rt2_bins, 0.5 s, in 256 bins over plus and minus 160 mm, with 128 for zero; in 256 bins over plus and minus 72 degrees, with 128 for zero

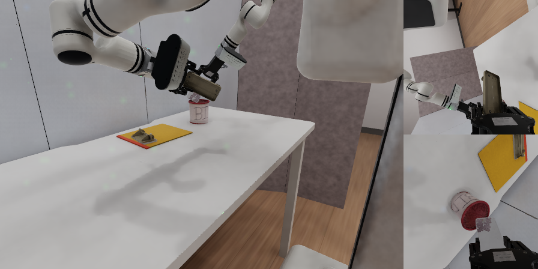R 533 -209 169, 66 4 -75, 52 70 49, 54. L 332 109 219, 7 -96 -27, 21 28 -94, 47. Camera -87 619 287, 57 -76 -32, -80 -60 0

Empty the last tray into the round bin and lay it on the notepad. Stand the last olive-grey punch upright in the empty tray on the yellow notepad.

0 123 135 130 85 106 168 200 128 128 128 128 128 128 241
